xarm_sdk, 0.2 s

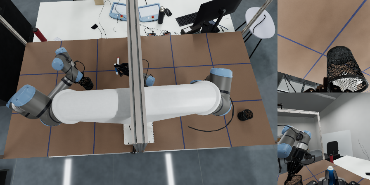R 437 141 392, 52 85 -5, 84 -52 -15, 14. L 356 450 266, -52 -27 -81, 47 -89 0, 9. Camera -250 -5 1615, 35 -1 -94, -6 -100 -1
right.set_servo_cartesian([437.0, 140.9, 392.5, -108.1, -80.9, -13.5])
right.set_gripper_position(133)
left.set_servo_cartesian([355.6, 449.5, 265.8, -179.7, 35.8, 27.9])
left.set_gripper_position(87)

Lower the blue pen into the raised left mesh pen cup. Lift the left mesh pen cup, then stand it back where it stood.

right.set_servo_cartesian([406.6, 225.5, 435.2, -7.8, -77.0, -106.3])
right.set_gripper_position(3)
left.set_servo_cartesian([400.4, 353.5, 287.4, -179.8, 36.3, 33.2])
left.set_gripper_position(0)
